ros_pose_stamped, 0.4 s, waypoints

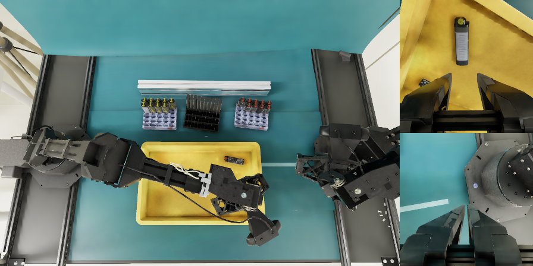R -37 -318 172, 49 -30 -82, -17 -96 24, 2. L -120 -86 73, 9 3 -100, -47 88 -1, 31. Camera -158 24 806, 29 -1 -96, 0 -100 1
right_pose: {position: {x: -0.0367, y: -0.3177, z: 0.1720}, orientation: {x: 0.953, y: -0.051, z: 0.265, w: 0.141}}
right_gripper: {position: 0.0017}
left_pose: {position: {x: -0.1201, y: -0.0858, z: 0.0728}, orientation: {x: -0.241, y: 0.969, z: 0.005, w: 0.046}}
left_gripper: {position: 0.0315}

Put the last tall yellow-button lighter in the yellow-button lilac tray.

right_pose: {position: {x: -0.0365, y: -0.3178, z: 0.1720}, orientation: {x: 0.953, y: -0.050, z: 0.265, w: 0.141}}
right_gripper: {position: 0.0010}
left_pose: {position: {x: -0.1211, y: -0.0879, z: 0.0493}, orientation: {x: -0.241, y: 0.970, z: 0.010, w: 0.042}}
left_gripper: {position: 0.0320}
